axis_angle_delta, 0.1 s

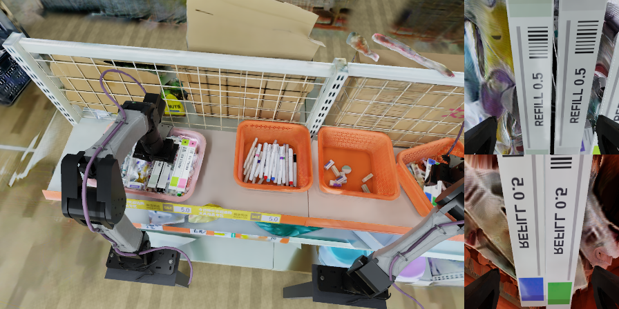R 320 -622 48, -1 1 -100, -32 -95 -1, 67. L 292 302 111, -2 -1 -100, -7 -100 1, 75. Camera -85 47 909, 47 3 -88, 10 -99 2

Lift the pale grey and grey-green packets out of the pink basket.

right position: 0.2 -0.1 5.7; rotation: -0.43 -0.91 0.00 3.9; gripper: 6.8
left position: 0.4 0.0 -1.4; rotation: -0.01 -0.78 0.63 0.8; gripper: 7.5
